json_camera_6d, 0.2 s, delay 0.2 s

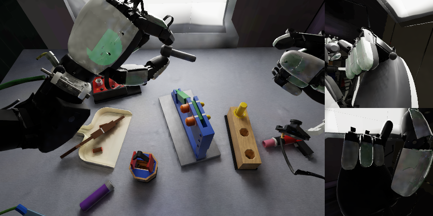R 189 -88 299, -57 -58 -58, -6 74 -67, 22, tips 47 96 69, 48 48 71, 23 73 8, 36 71 -7, 49 71 -22. L 7 -101 343, 93 9 35, 26 -84 -48, 19, tips 28 -95 75, 28 -49 77, 18 -73 13, 35 -70 1, 50 -70 -13. Camera 500, -4 -57 -82
{"right": {"position": [0.189, -0.088, 0.299], "rotation": [-0.820, 0.347, 0.455, -0.061, 0.738, -0.673], "gripper": 0.022, "thumb": [0.047, 0.096, 0.069], "index": [0.048, 0.048, 0.071], "middle": [0.023, 0.073, 0.008], "ring": [0.036, 0.071, -0.007], "little": [0.049, 0.071, -0.022]}, "left": {"position": [0.007, -0.101, 0.343], "rotation": [-0.248, -0.541, 0.804, 0.257, -0.837, -0.484], "gripper": 0.019, "thumb": [0.028, -0.095, 0.075], "index": [0.028, -0.049, 0.077], "middle": [0.018, -0.073, 0.013], "ring": [0.035, -0.070, 0.001], "little": [0.050, -0.070, -0.013]}}

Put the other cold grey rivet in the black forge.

{"right": {"position": [0.218, -0.089, 0.301], "rotation": [-0.815, 0.348, 0.463, -0.061, 0.743, -0.666], "gripper": 0.029, "thumb": [0.047, 0.095, 0.069], "index": [0.048, 0.049, 0.071], "middle": [0.023, 0.073, 0.008], "ring": [0.036, 0.071, -0.007], "little": [0.049, 0.071, -0.022]}, "left": {"position": [-0.015, -0.106, 0.363], "rotation": [-0.290, -0.585, 0.758, 0.360, -0.800, -0.480], "gripper": 0.000, "thumb": [0.028, -0.096, 0.075], "index": [0.028, -0.049, 0.077], "middle": [0.018, -0.073, 0.013], "ring": [0.035, -0.070, 0.001], "little": [0.050, -0.070, -0.013]}}
